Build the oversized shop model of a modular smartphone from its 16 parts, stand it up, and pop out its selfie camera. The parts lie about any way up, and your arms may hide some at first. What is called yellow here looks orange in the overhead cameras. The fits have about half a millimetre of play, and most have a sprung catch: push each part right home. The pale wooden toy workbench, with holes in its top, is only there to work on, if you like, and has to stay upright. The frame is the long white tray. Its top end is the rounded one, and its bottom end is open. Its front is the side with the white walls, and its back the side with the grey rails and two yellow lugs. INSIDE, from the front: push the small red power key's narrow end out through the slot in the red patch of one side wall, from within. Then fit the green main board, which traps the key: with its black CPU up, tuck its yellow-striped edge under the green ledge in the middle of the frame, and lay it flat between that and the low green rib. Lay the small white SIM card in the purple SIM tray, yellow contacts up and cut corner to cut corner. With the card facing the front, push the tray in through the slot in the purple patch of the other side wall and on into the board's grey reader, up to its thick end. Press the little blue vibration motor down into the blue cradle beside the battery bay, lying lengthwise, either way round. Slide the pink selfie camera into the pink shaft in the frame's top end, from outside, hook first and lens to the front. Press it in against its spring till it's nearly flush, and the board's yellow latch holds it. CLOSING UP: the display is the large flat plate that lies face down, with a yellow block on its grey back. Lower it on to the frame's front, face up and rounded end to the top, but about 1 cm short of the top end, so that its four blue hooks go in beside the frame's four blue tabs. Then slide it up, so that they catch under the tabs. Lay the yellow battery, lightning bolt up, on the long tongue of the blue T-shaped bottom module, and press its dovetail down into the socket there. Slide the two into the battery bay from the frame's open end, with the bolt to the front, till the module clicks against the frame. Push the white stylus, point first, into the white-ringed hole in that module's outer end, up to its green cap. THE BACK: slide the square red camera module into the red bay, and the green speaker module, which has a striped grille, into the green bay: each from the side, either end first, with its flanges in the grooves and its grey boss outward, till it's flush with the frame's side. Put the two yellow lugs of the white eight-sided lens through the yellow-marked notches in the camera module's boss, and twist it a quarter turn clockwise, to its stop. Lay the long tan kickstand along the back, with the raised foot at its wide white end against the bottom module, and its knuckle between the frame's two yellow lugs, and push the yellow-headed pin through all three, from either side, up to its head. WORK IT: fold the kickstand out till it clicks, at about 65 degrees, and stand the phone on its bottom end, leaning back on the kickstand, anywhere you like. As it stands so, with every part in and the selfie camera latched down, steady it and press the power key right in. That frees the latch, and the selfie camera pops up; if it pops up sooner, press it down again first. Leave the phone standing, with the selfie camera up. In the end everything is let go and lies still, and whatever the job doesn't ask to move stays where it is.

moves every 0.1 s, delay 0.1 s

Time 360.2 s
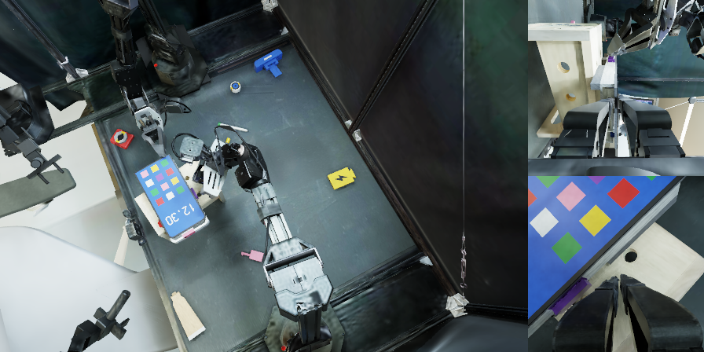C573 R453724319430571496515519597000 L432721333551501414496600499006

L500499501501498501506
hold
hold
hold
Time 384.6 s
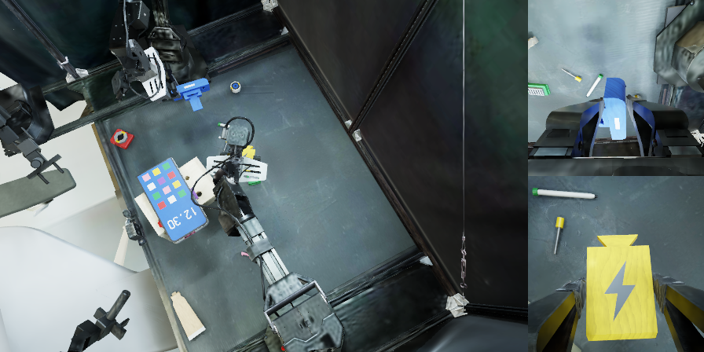C573 R485721333512577563599496486050 L437715379525596508533499406024

R465484504503489503490 L478494479501499500490
R461483505503488503490 L474493475500497500490
R454480505503485503490 L468493470500497500490
R465484504503489503490 L477495479
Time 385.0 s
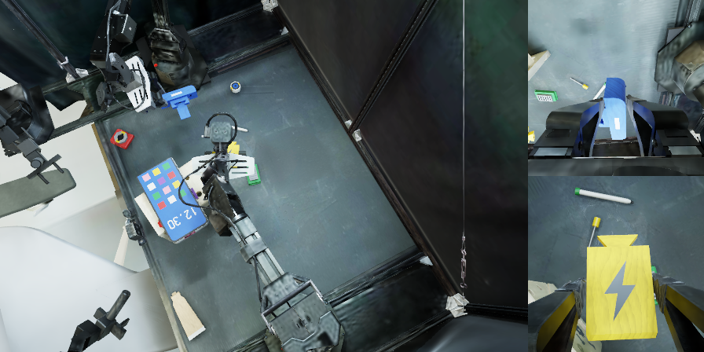C573 R475717334503576565600497499050 L429713371526596511535501406024

R465483504504489503490 L477495479500496499490
R461482505504487503490 L473495476500494499490
R454479505504485503490 L467494471500494499490
R451478504505485504490 L466494470499493498490
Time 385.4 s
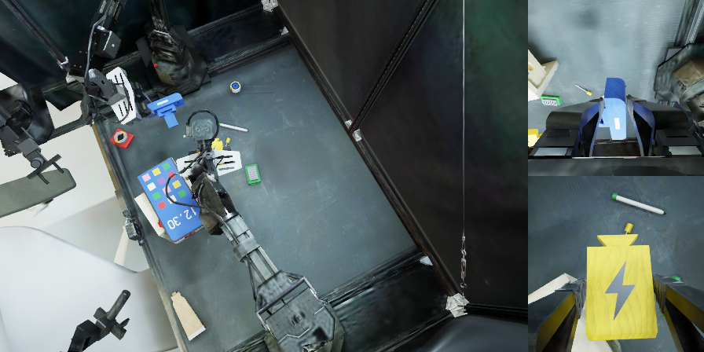C573 R465713335493575566599497513050 L420712364527595514541502409024

R452478504506485504490 L466495470499491498490
R453478505506485504490 L466495471500491498490
R464482503504489504490 L476495479499494499490
R464480503505489504490 L483496486499496499490
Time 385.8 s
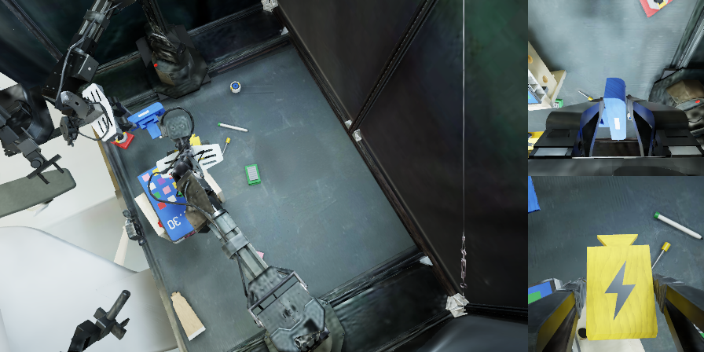C573 R452710336481573566596498529050 L410712354529594518550502413024

R459478503506487504490 L486496489498496500490
R453477503507486504490 L486496489498496500490
R453479502507487504490 L490497492
R457481503506489505490 L494496495
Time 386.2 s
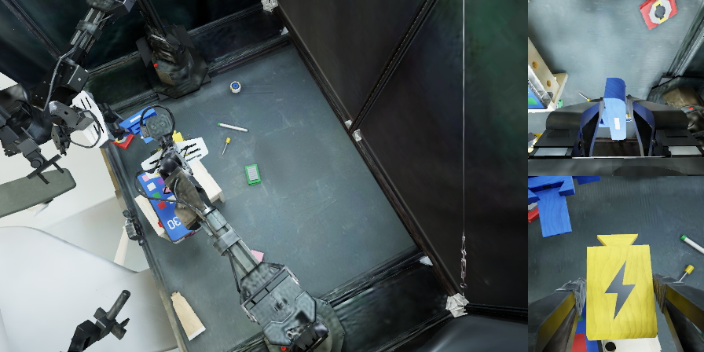C573 R441706337472570566591497542050 L406712351530593520554501416024

R463482503506490505490 L496496498
R469484502505492504490 L497496498
R474487503504495504490 L497496498
R478490504503497503490 L497496498
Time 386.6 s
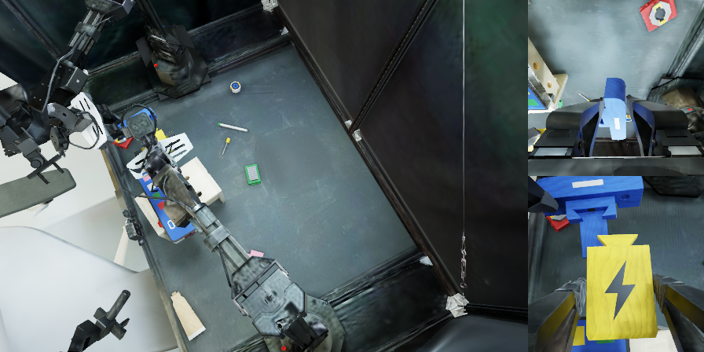C573 R431705338464567565586497550050 L405712350530593520554501416024

R481491503503497503490 L497496499
R483491503503498503490 L497496498
R485491503503498503490 L497496498
R486489501503498504490 L497496498
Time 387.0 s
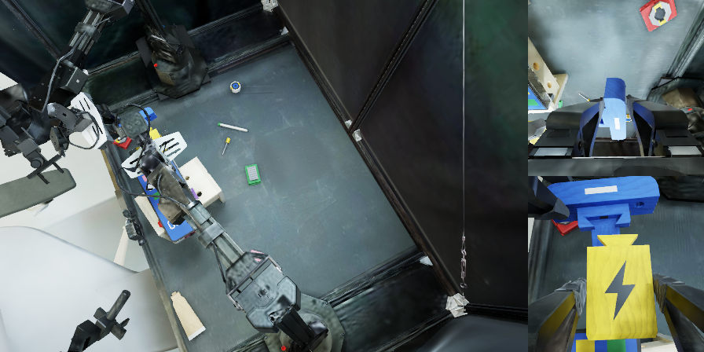C573 R428707339464567565586497552050 L405712350530593520554501416024

R486488501503498504490 L497496499
R486490502502499503490 L497496498
R486489501502499503490 L497496498
R489489500502499503490 L497496498
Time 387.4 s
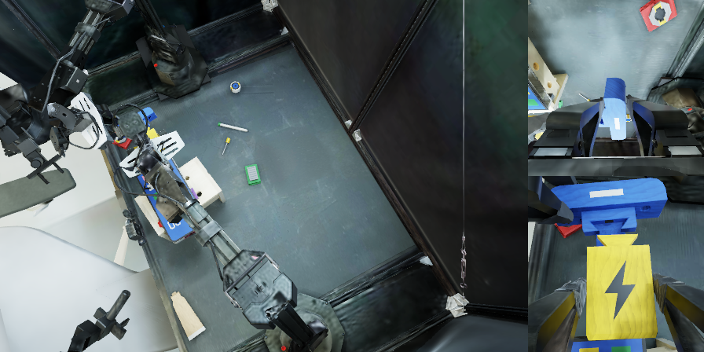C573 R426708340463567565585497552050 L405712350530593520554501416024

R490487499503498503490 L497496498
R492486500503499504490 L497496498
R492486500503499504490 L498497499
R491488499502499503490 L498497499
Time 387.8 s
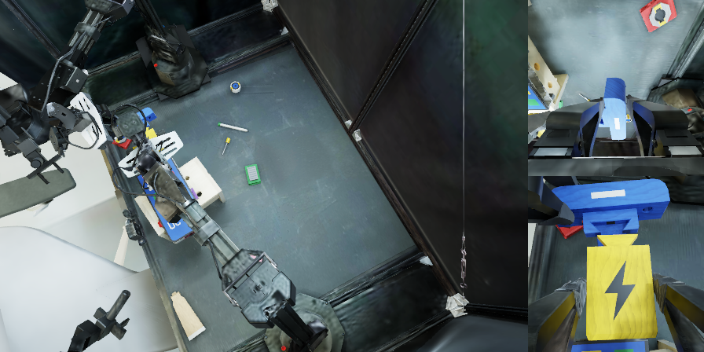C573 R425708340463566565585497552050 L405712350530593520554501416024

R492488499502499503490 L498497499
R492487498502498503490 L498497499
R492487499502499503490 L498497499
R492487499502499503490 L499497499
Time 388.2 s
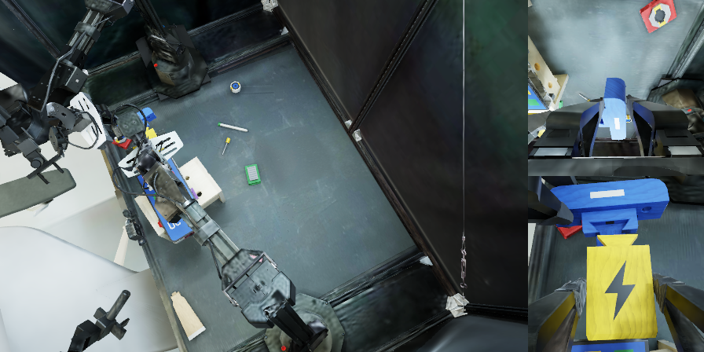C573 R425708340463567565585497552050 L405711350529594520554501416024

R492486499503499503490 L499498500
R492486499502499503490 L500498500
R492486499502498504490 L499498500
R492486500503499504490 L499498500
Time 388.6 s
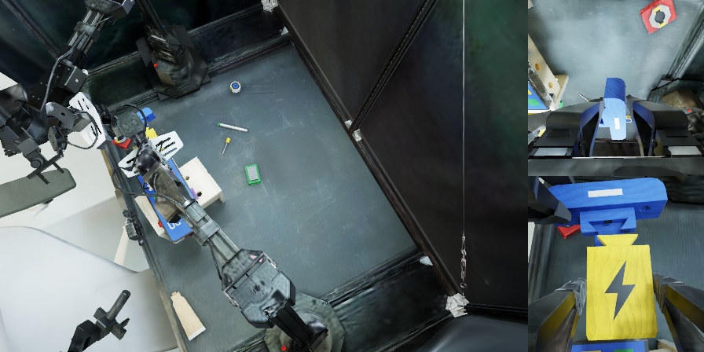C573 R425708340463567565586497552050 L405711350529594519554501416024

R493486499503499503490
R493486500502499503490
R493487499502499503490
R492487499502498503490
